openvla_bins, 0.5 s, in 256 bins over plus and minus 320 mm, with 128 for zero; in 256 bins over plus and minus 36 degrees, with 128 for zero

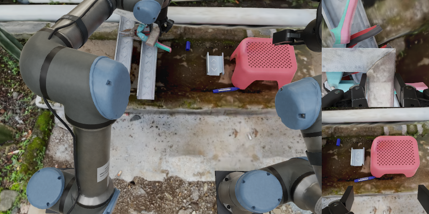R 353 -173 662, 2 -12 99, 100 4 -2, 88. L -20 -321 1051, -6 33 94, 92 39 -8, 40. Camera 973, -1 -36 -93

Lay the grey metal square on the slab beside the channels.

128 128 128 128 128 128 255 128 126 122 128 128 128 0
